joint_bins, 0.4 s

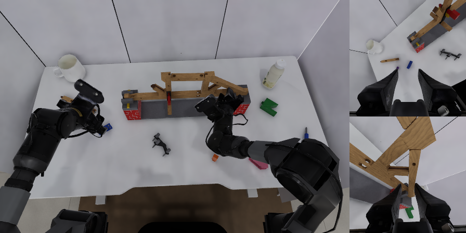R joints 47 111 -50 69 -60 -89, 414 -140 164, 95 -20 -26, 9 -60 79, 30. L joints -8 66 -54 5 50 25, 294 285 237, 52 1 -86, -47 -83 -29, 48. Camera -5 23 834, 44 2 -90, 1 -100 -2

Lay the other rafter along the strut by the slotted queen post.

110 85 138 107 187 152 154 134 160 109 138 130 180 122
